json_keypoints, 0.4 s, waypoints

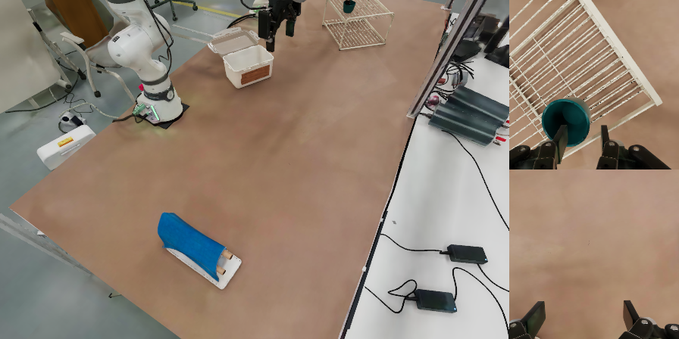R 559 -530 484, 5 -1 -100, -11 -99 0, 87. L 487 428 223, -1 16 -99, 9 -98 -16, 40. Camera 853 -1156 873, -31 50 -81, 87 50 -2
{"right": {"points": [553.8, -528.5, 603.9, 565.3, -476.5, 483.9, 553.3, -582.5, 484.2]}, "left": {"points": [488.1, 408.7, 341.3, 489.6, 398.6, 218.0, 484.1, 457.4, 227.7]}}

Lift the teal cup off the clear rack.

{"left": {"points": [489.6, 412.0, 321.1, 491.3, 401.4, 197.8, 485.7, 460.8, 207.4]}}
